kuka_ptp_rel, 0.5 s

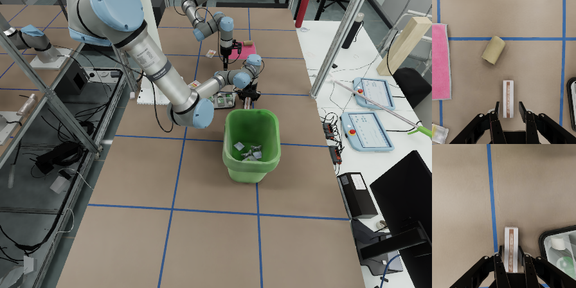R joints 38 -42 68 -79 115 156, 562 -113 18, 0 1 -100, -100 8 0, 41. L joints -32 -121 -99 -92 -112 -67, 416 169 62, 0 0 -100, 0 -100 0, 49. Camera 425 -1125 1021, -4 57 -82, 100 5 -1

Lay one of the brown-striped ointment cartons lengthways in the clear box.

R: PTP_REL {A1 -0.03, A2 -0.05, A3 0.14, A4 -0.12, A5 -0.01, A6 0.82}
R: GRIP(30.1)
L: GRIP(49.0)
